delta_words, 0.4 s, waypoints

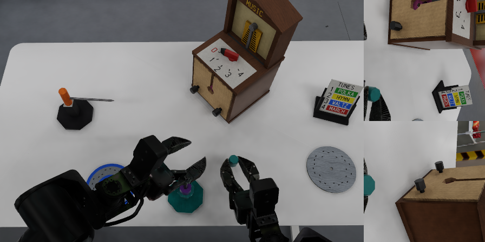R 125 793 272, -18 44 88, 98 1 19, 23. L 27 715 269, 66 50 56, 65 0 -76, 46. Camera 858, -1 90 44, 100 1 0

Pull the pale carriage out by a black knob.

R right 10 down 29 away 2 tipnear 1 close 23 L right 15 down 22 away 56 tipnear 1 tipleft 1 open 1
